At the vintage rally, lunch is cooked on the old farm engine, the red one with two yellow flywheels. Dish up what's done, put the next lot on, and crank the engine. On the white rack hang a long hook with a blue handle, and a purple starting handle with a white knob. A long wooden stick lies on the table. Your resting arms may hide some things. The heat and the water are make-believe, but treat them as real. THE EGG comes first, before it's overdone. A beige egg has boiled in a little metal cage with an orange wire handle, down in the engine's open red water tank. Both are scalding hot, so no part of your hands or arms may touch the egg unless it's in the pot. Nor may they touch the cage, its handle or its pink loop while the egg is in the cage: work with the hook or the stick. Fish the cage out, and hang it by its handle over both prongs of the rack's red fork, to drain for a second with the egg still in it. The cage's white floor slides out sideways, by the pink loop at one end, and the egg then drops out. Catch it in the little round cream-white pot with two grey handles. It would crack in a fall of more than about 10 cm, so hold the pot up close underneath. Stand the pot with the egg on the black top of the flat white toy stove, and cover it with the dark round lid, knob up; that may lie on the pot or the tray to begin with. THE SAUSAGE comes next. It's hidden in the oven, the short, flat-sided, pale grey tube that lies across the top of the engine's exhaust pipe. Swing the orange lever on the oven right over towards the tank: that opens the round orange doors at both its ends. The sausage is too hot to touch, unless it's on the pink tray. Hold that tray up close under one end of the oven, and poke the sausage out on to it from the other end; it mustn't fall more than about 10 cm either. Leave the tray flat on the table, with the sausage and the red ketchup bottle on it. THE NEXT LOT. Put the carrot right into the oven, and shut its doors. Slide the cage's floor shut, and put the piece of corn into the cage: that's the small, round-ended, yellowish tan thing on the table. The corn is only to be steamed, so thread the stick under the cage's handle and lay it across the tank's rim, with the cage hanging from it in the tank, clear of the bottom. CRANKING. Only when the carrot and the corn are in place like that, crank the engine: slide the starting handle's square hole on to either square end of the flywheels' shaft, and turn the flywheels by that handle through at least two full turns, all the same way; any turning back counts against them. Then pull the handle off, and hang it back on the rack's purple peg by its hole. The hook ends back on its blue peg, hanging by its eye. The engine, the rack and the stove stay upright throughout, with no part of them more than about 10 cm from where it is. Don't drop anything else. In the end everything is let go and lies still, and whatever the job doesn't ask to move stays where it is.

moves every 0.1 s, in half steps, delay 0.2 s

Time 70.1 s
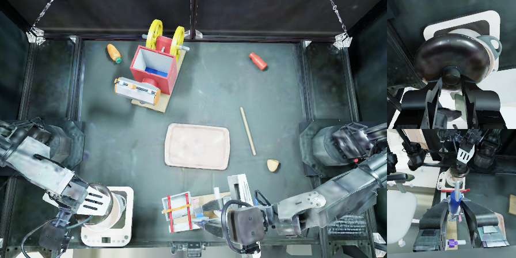C577 R502634235413548490487498599015 L432682235489594469597503474023

L515494475
L515494475
L516490482
L516490485
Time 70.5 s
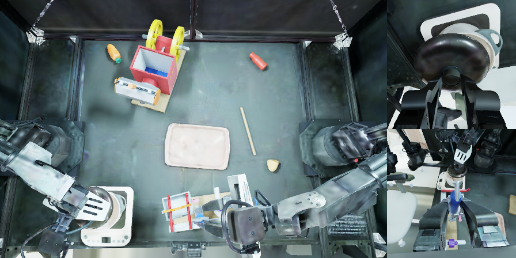C577 R502634235413548490487498599015 L432683232489594469596503473023

L516490487
L515490490
L514488489
L515490490
L511492491
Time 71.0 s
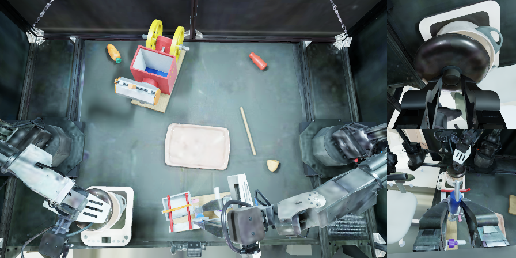C577 R502634235413548490487498599015 L432683231489594469596502473023

L507496496
hold
hold
hold
